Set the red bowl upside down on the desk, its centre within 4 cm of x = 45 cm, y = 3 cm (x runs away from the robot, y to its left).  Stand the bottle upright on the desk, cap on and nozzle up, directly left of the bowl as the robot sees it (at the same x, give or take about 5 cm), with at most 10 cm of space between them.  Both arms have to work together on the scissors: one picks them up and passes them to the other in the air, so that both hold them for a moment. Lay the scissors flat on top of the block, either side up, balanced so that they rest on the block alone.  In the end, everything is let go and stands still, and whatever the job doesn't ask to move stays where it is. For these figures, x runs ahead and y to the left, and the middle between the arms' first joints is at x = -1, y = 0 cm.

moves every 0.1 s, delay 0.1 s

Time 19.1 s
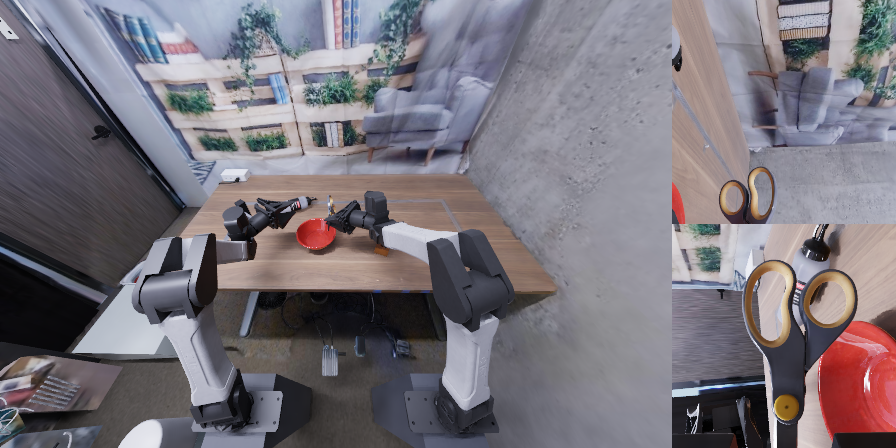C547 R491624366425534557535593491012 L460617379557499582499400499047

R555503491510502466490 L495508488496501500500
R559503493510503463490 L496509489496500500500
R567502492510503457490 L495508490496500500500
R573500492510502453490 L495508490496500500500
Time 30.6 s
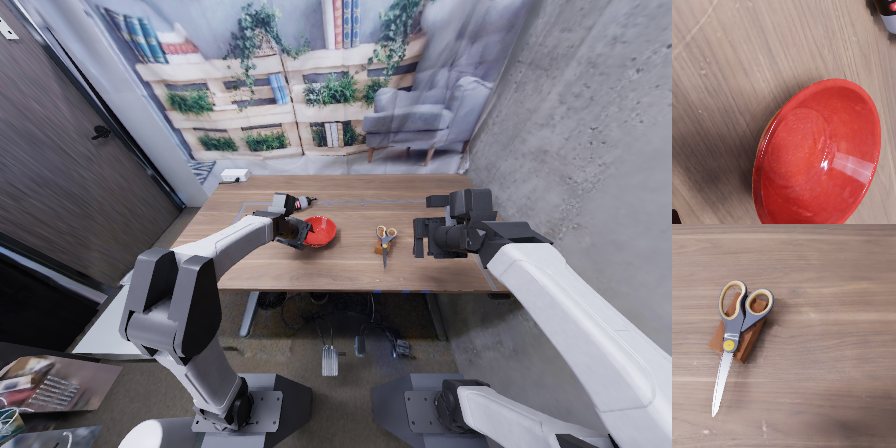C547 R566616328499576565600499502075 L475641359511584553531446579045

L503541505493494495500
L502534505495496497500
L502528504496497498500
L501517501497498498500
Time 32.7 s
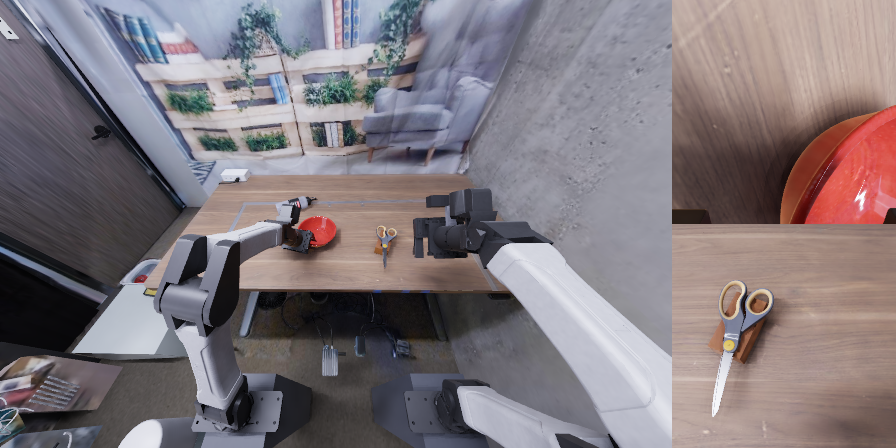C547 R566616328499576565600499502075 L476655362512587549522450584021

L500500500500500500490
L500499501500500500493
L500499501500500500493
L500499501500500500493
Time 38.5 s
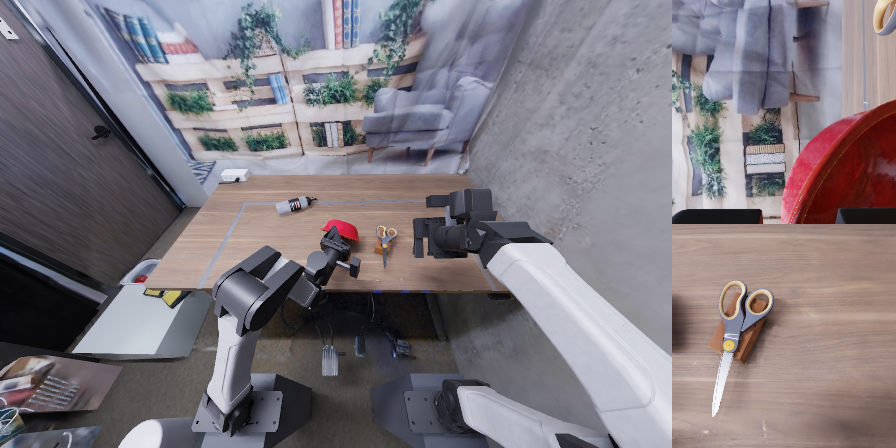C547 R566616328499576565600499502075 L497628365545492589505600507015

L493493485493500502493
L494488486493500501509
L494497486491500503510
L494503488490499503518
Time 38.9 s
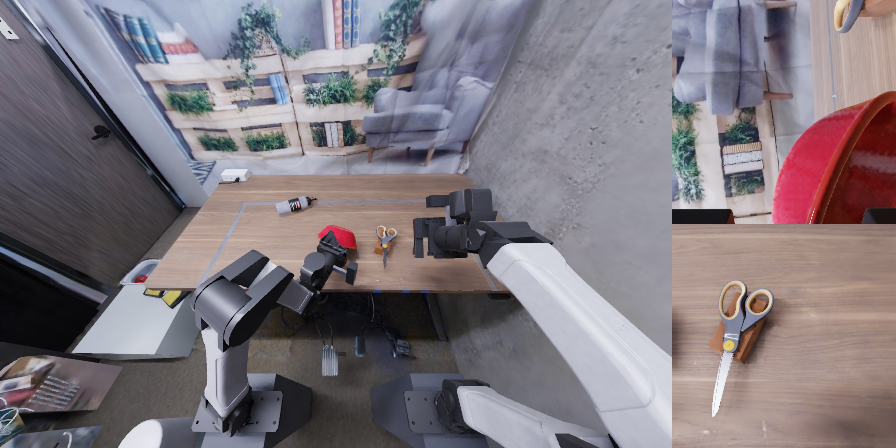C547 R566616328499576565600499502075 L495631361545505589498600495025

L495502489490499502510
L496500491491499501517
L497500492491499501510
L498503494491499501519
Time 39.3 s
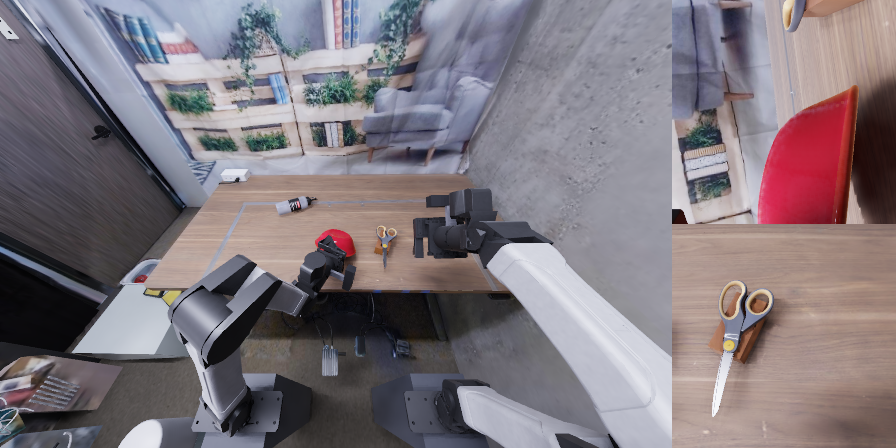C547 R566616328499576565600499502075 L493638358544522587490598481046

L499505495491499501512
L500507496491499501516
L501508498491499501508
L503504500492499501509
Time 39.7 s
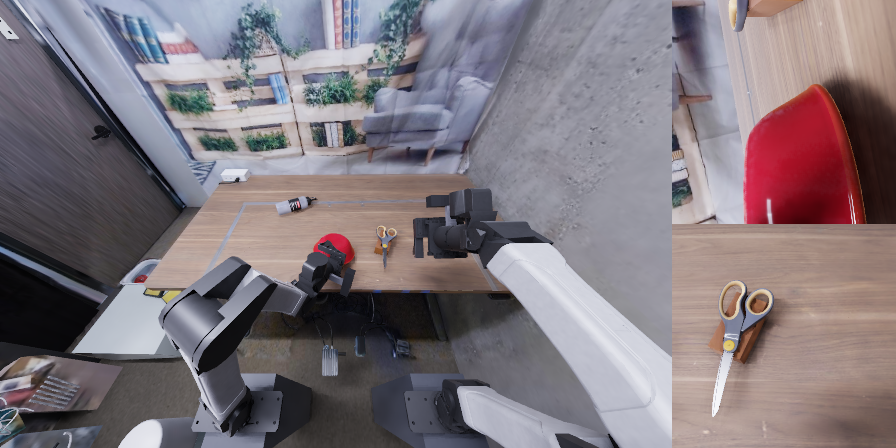C547 R566616328499576565600499502075 L491647355541538583483592466068

L505502503494499500500
L504492500498499498500
L500491493499499497500
L495489483500499497500
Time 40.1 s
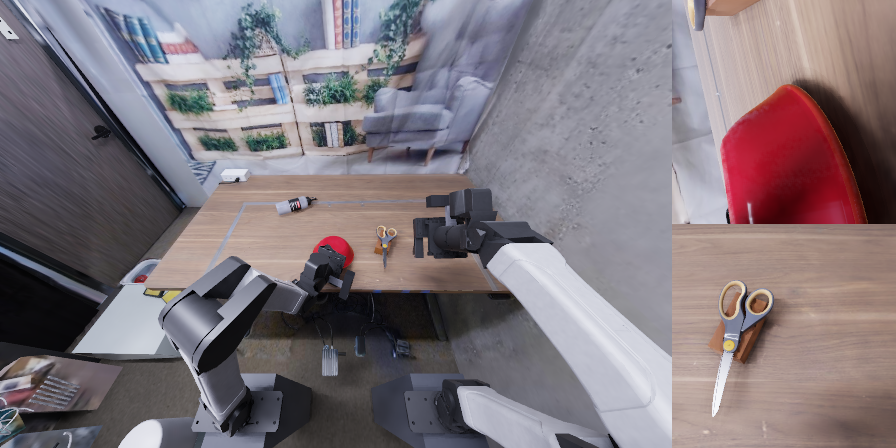C547 R566616328499576565600499502075 L490651353539546580479589459073

L491488473500499497500
L493479476502500496500
L498471483503500495500
L501457491504500495500
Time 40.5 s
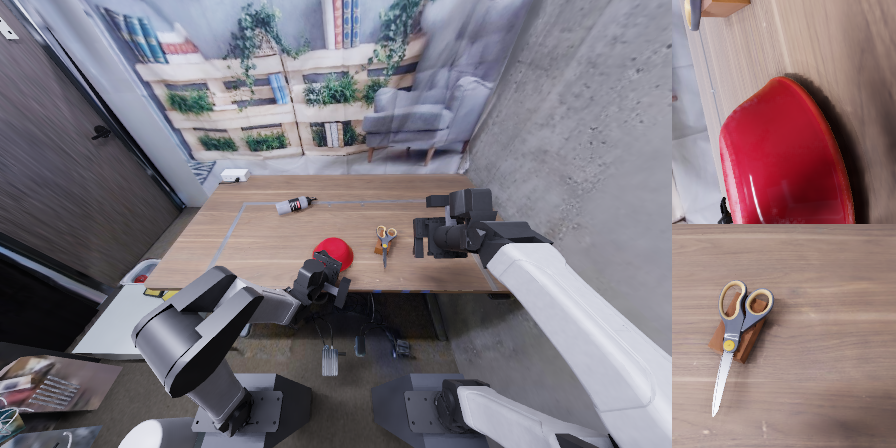C547 R566616328499576565600499502075 L486650346539547579479588458072

L502450493503499496500
L499450499503497496500
L498450507503495496500
L490452526504489495500
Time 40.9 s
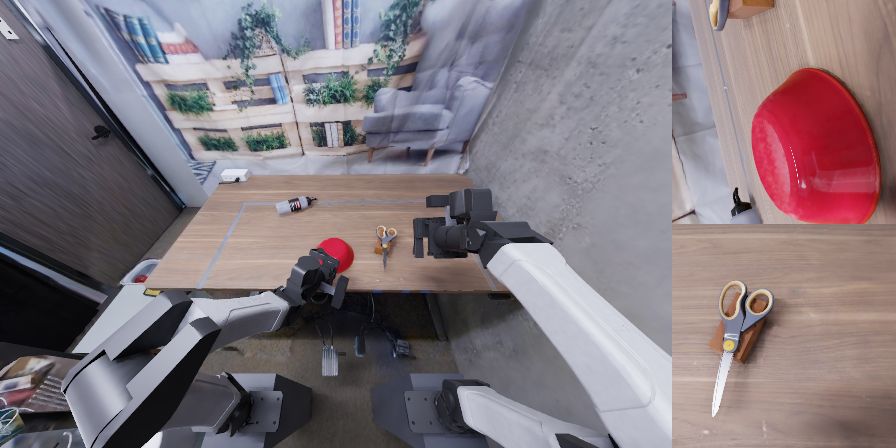C547 R566616328499576565600499502075 L485641343539549578479587456072

L480454540504483495500
L467461556504477495500
L458473564502472497500
L454487567500470497500
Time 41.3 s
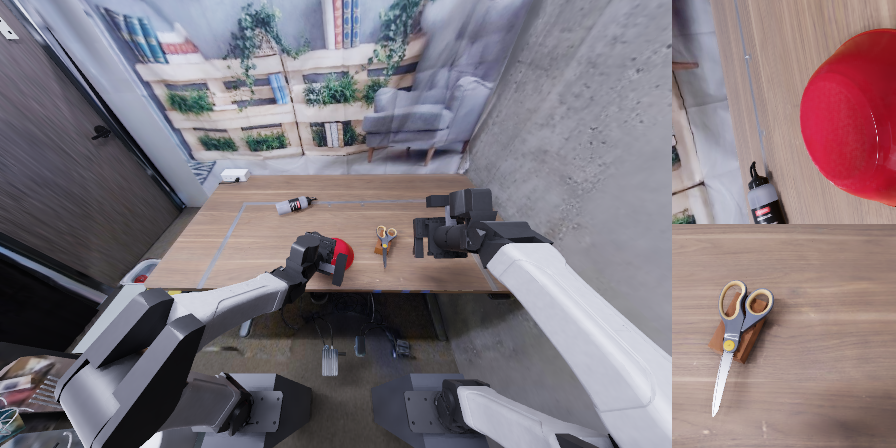C547 R566616328499576565600499502075 L479631355528548583487588454072

L454492567500468497500
L454494567502468497500
L454495566503468497500
L456499560503470497500
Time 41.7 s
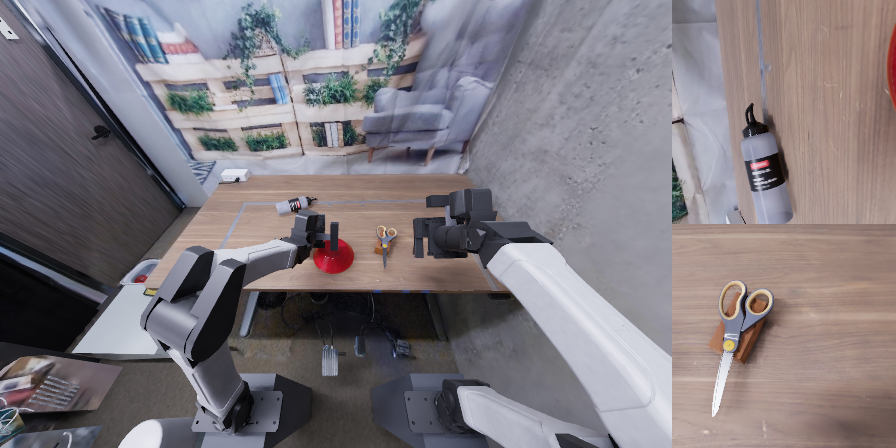C547 R566616328499576565600499502075 L465634378503551586501586449072

L458501556503471497500
L464501546503475497500
L469499539503478498500
L476496529503482498500
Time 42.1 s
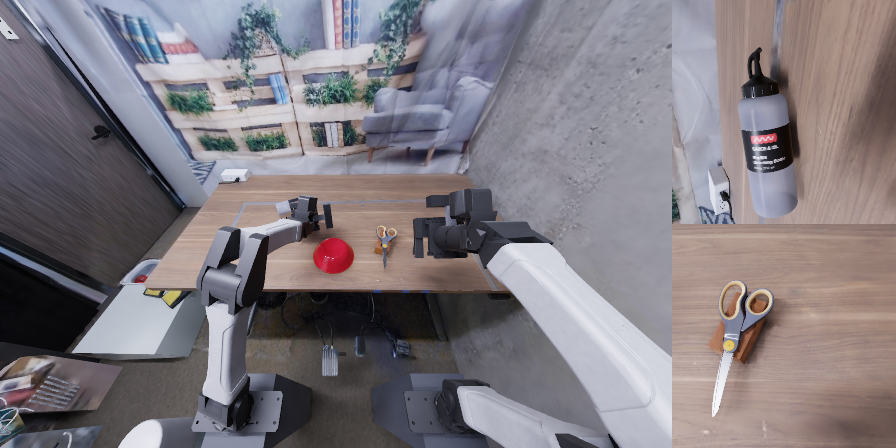C547 R566616328499576565600499502075 L453640396481553582514585449072

L481494524504485498500
L485493516503488499500
L488493511503490499500
L491492507503492499500
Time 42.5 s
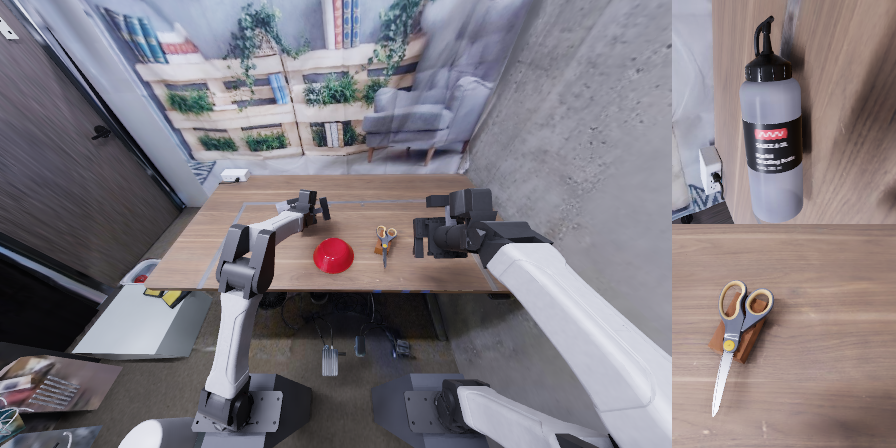C547 R566616328499576565600499502075 L448642402471554579520584450072

L494490505503494499500
L495490504503495499500
L496489503503496499500
L496490503503496499500
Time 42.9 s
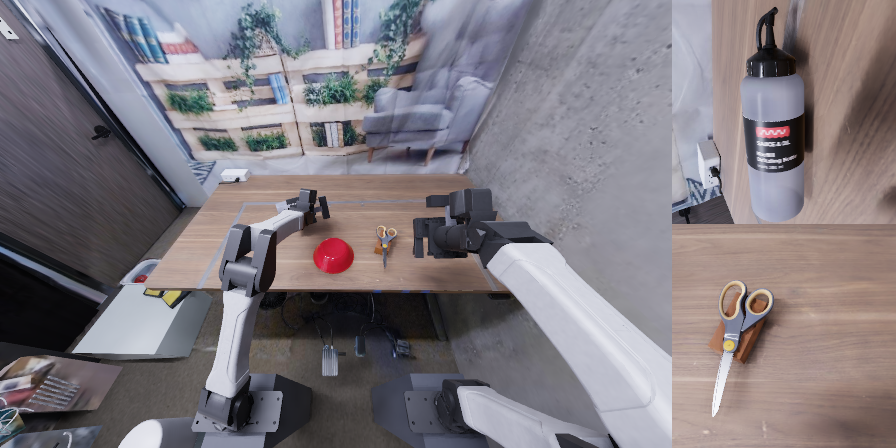C547 R566616328499576565600499502075 L447642403469554578521584450072

L496491503503496499500
L496492503503497499500
L497495501
L498499500
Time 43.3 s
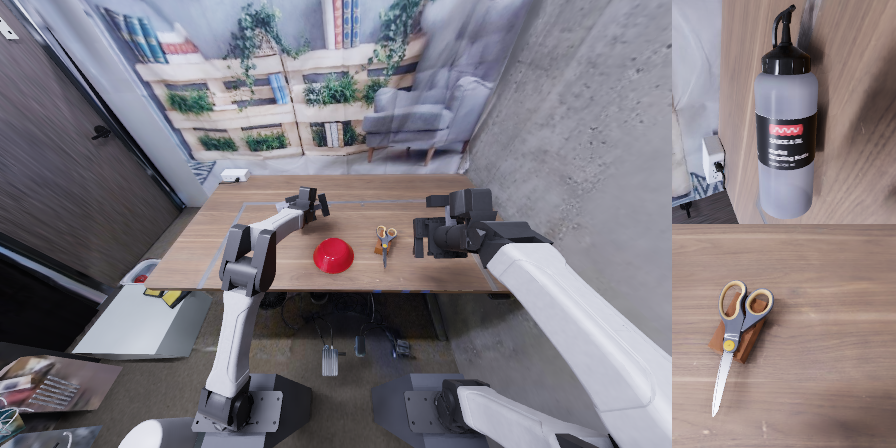C547 R566616328499576565600499502075 L446640404468552579523585453072

hold
hold
hold
L497504507
L494509515
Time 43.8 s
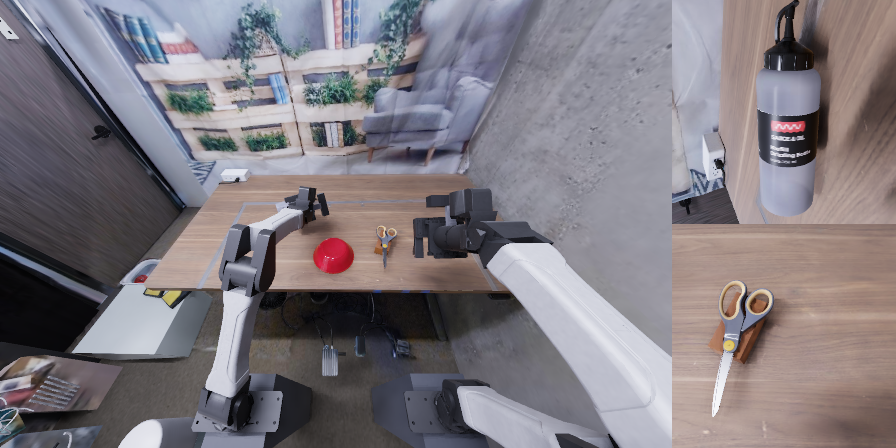C547 R566616328499576565600499502075 L446640404467552579524585454072

L490515521
L488519522
L491518519498503501500
L495513516498504501500
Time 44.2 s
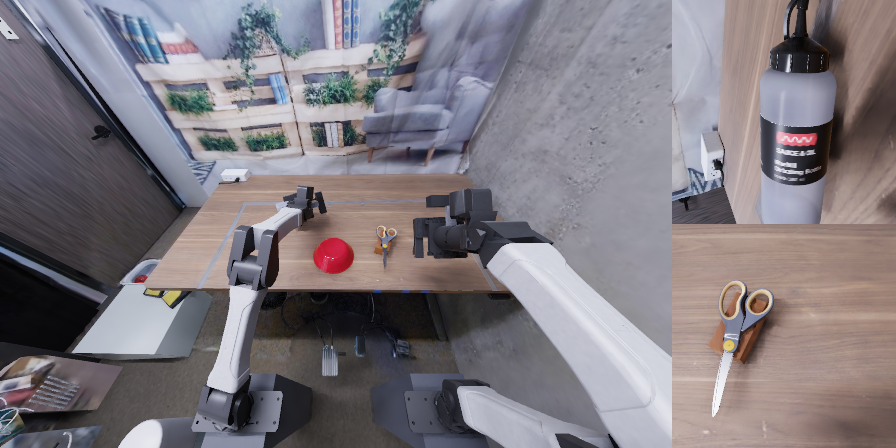C547 R566616328499576565600499502075 L442644410465551579525586455072

L499508514499504501500
L501506514500504500500
L501506513499504500500
L500508512498504500500
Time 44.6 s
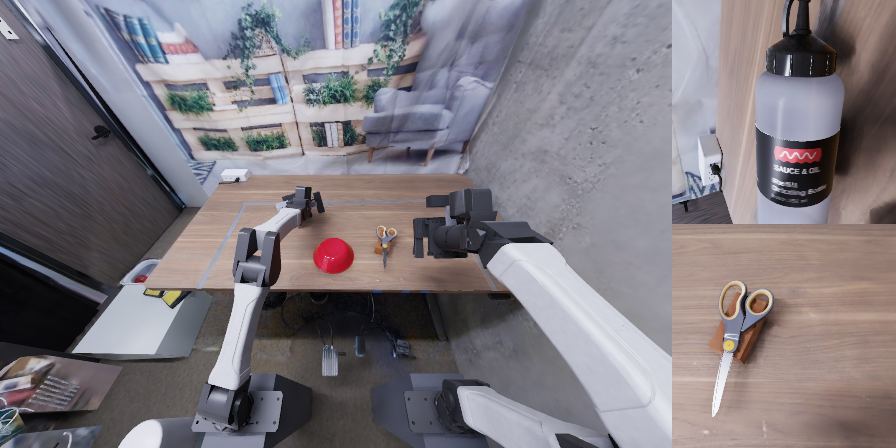C547 R566616328499576565600499502075 L440647415465551579525586456073

L499509511498504501500
L499509511499504501500
L499509510499504501500
L500508509498503500500
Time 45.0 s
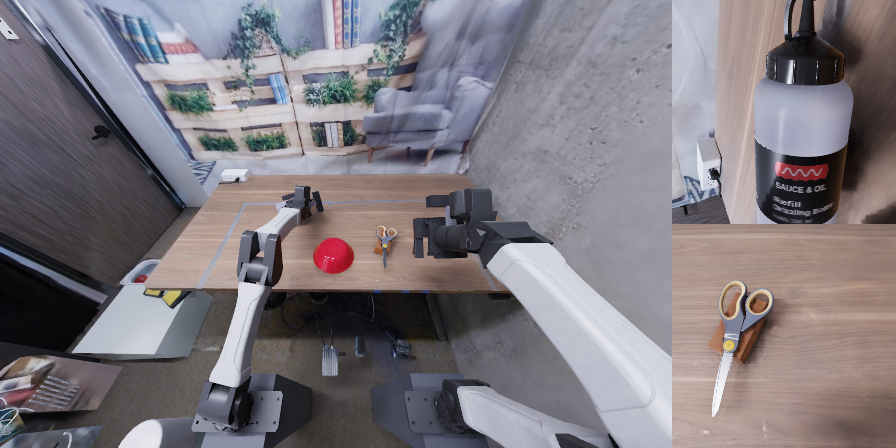C547 R566616328499576565600499502075 L438649418465550579524586456073

L500508507498503500500
L501506506498503500500
L502505504498503500500
L503503503499503500500
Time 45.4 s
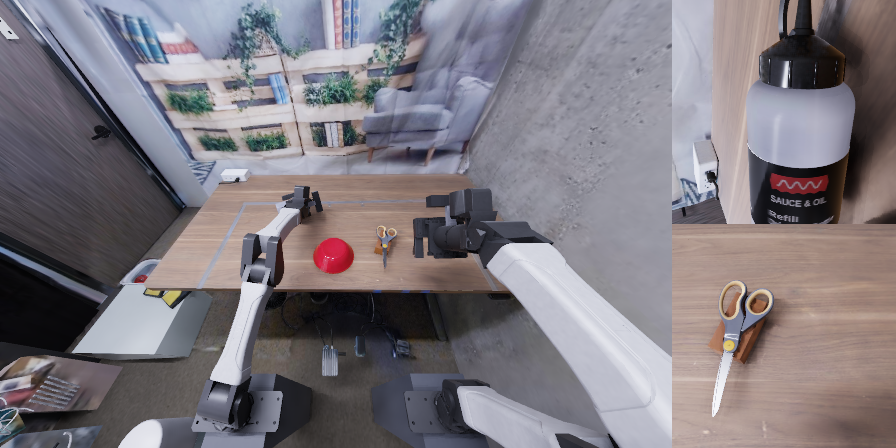C547 R566616328499576565600499502075 L437650420465551578524586455073

L503503502499504500500
L503503502499503500500
L503504502499503500500
L502503501
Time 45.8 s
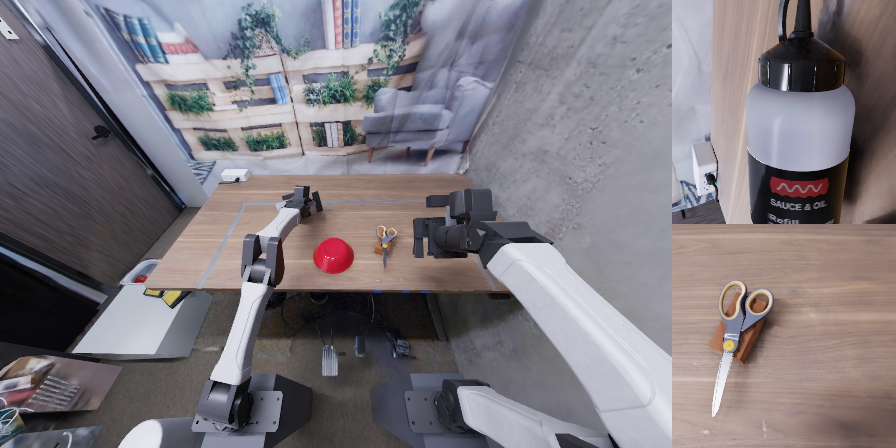C547 R566616328499576565600499502075 L438650420466552579524586454073

L502503501
L501503500
L500503499
L500503499
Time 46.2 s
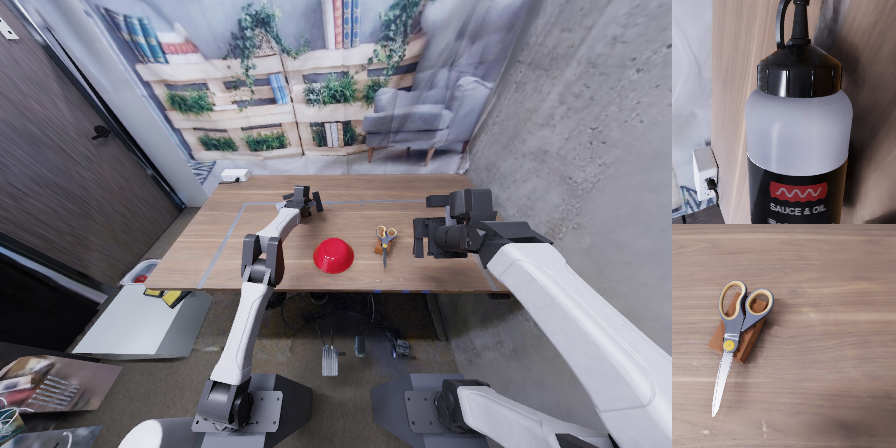C547 R566616328499576565600499502075 L438650421468552579523586454073

L500504498
L499504498
L499504498
L499503499
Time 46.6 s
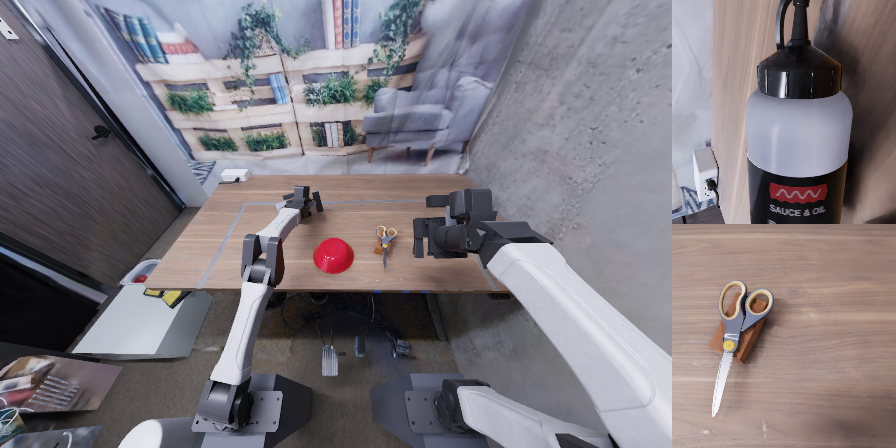C547 R566616328499576565600499502075 L438651421468552579523586454073

hold
hold
hold
L500500500500500500460
L500500500500500500460
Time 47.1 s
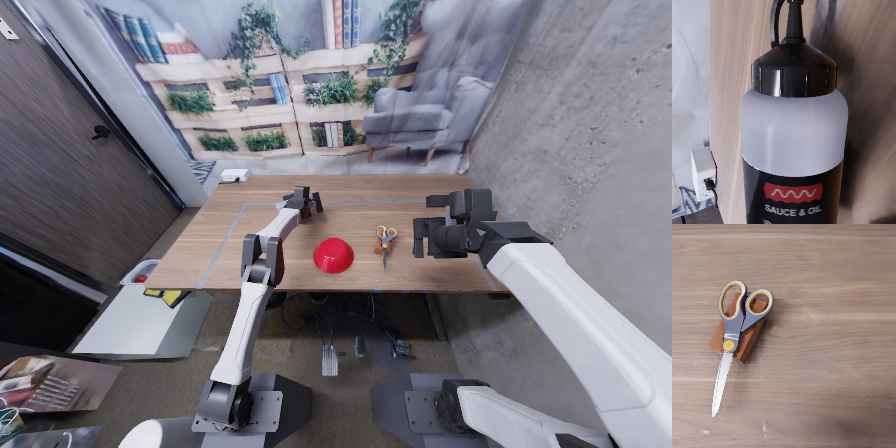C547 R566616328499576565600499502075 L438651421468552579523585453066

L500500500500500500460
L500500499499500500460
L500500499499500500460
L500500500500500500460
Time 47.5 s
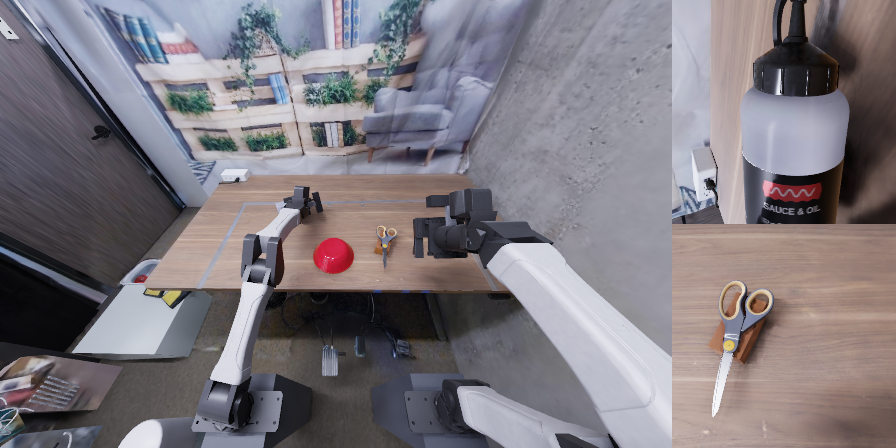C547 R566616328499576565600499502075 L438651421468552579523585454050

hold
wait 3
L501494497500501499490
L502487494500502497490
L503473488500504492490
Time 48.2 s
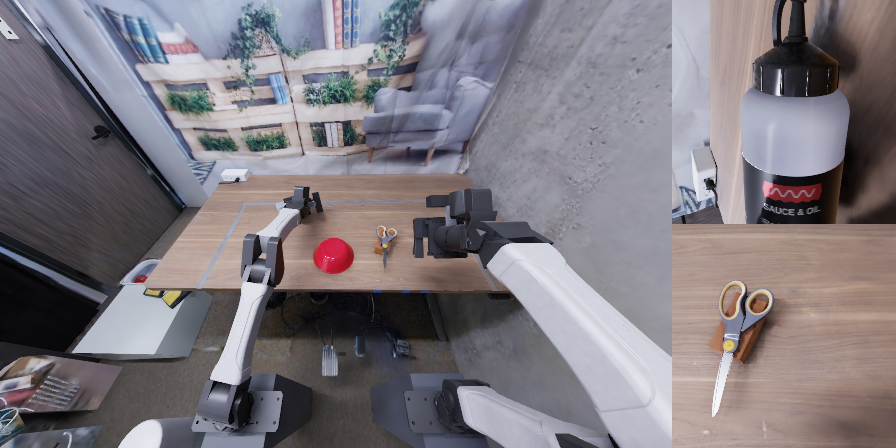C547 R566616328499576565600499502075 L438651420468552579523585453050

L505458484500505488490
L508447478502507482490
L511438474505508476490
L515437469508510470490
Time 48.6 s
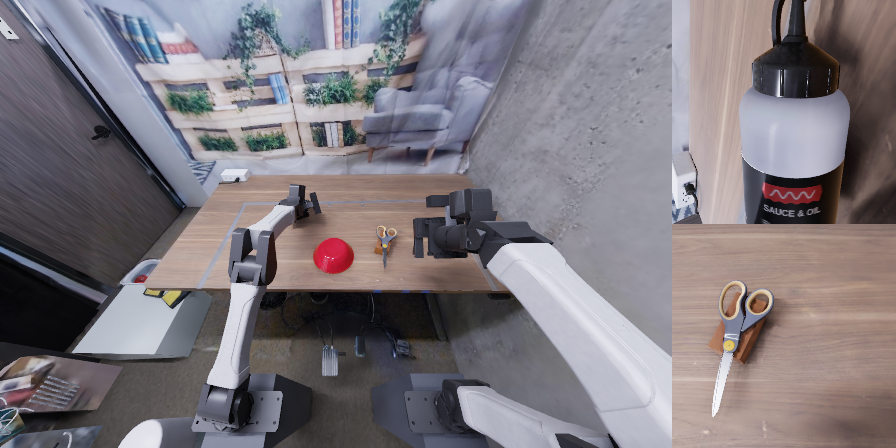C547 R566616328499576565600499502075 L438649413477562575529578445050

L518441466509511466490
L521450460508513461490
L524460454506515458490
L527469450504516456490
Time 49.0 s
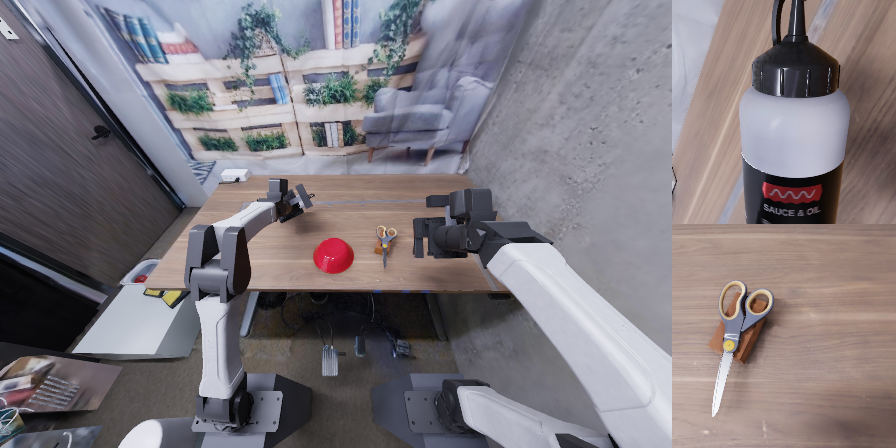C547 R566616328499576565600499502075 L440638399503563578547568444050

L530473449504517455490
L533479447503517454490
L534484445502518453490
L533489446501518455490
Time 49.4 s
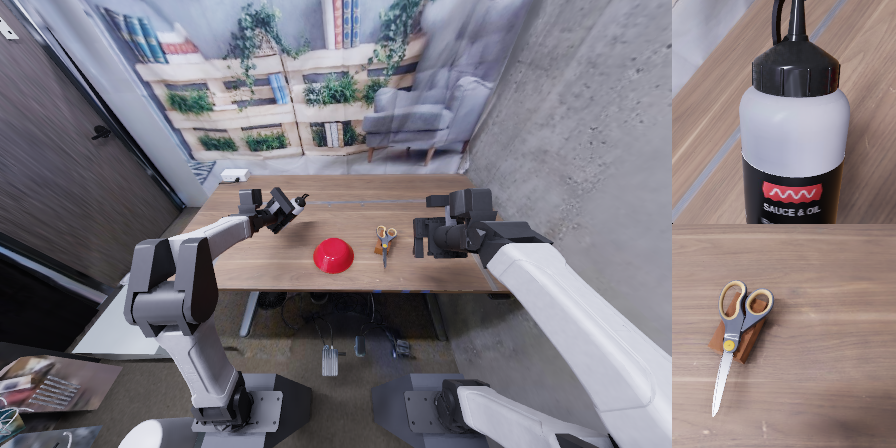C547 R566616328499576565600499502075 L443636383537552577565545438050

L532493447500517457490
L529493453500516463490
L527493457499515467490
L523489463500513472490
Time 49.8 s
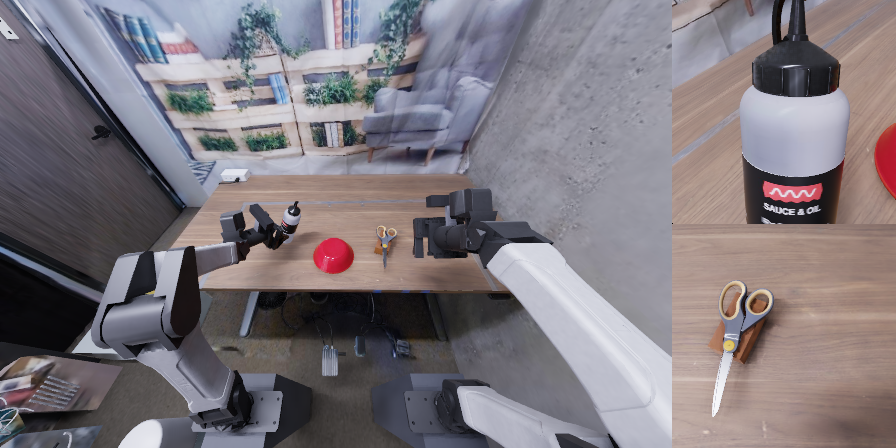C547 R566616328499576565600499502075 L448640370563529572570519431050

L520491467499512475490
L516496471497510478490
L513503474495509481490
L511507478493507485490
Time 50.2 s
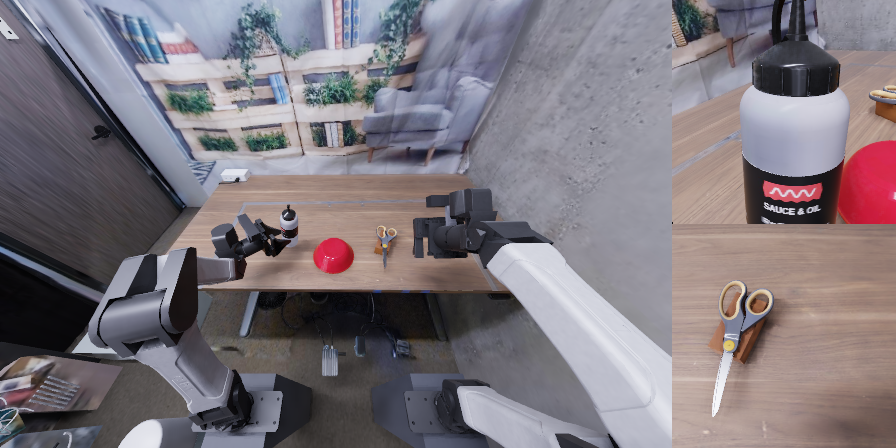C547 R566616328499576565600499502075 L452637362574509567566510425050

L509507482494506488490
L507505486496505490490
L505507488497504492490
L504515490496503493490
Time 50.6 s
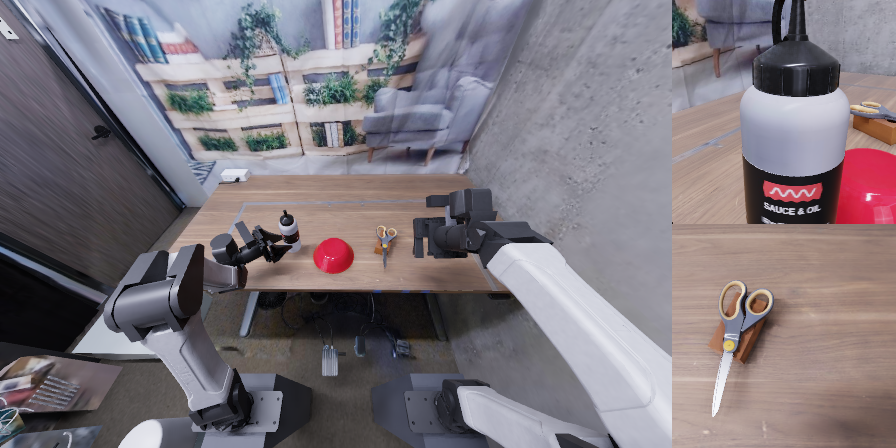C547 R566616328499576565600499502075 L454639358578501563563502422050

L504520492497502495490
L503521494497502497490
L502519496498501498490
L501513498
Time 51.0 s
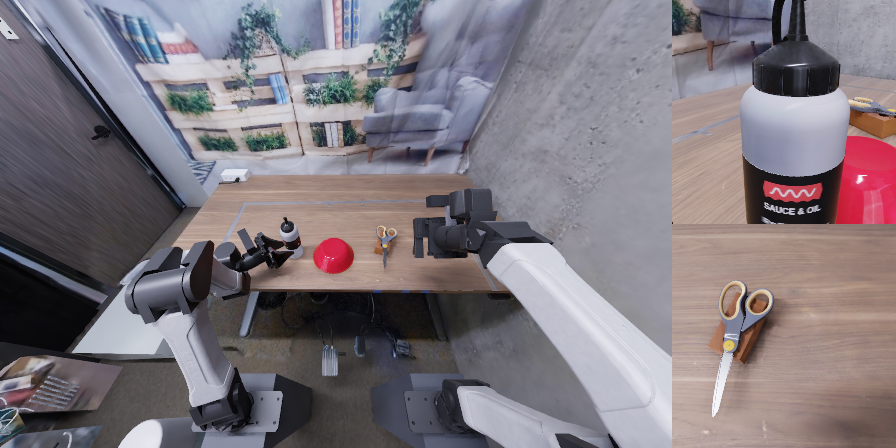C547 R566616328499576565600499502075 L455647357579500561561498421050

L501509499502501499490
L501503499
L500499500
hold
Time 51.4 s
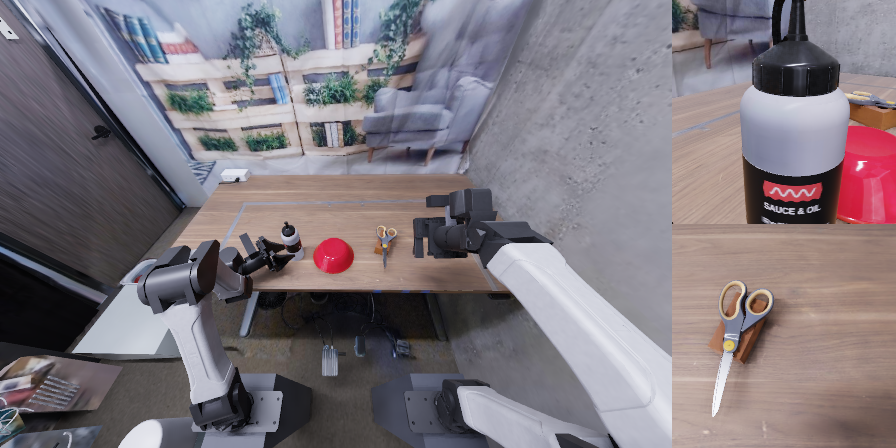C547 R566616328499576565600499502075 L455650356579498561561499421049

hold
L500499500500500500526
L500499500500500500526
L500499500500500500524
